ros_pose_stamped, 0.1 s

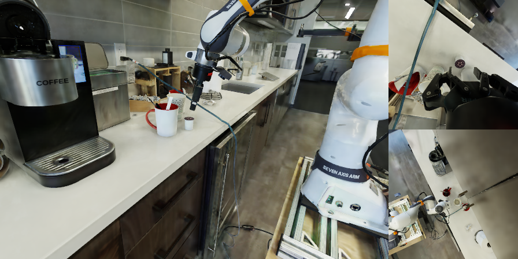R 512 -7 103, 18 12 -98, -53 85 0, 70. Camera 85 642 342, 49 -77 -40, -83 -56 6
pose: {position: {x: 0.5119, y: -0.0069, z: 0.1030}, orientation: {x: -0.276, y: 0.955, z: 0.031, w: 0.101}}
gripper: {position: 0.0698}

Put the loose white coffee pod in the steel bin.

pose: {position: {x: 0.5115, y: -0.0067, z: 0.0977}, orientation: {x: -0.277, y: 0.955, z: 0.031, w: 0.099}}
gripper: {position: 0.0696}
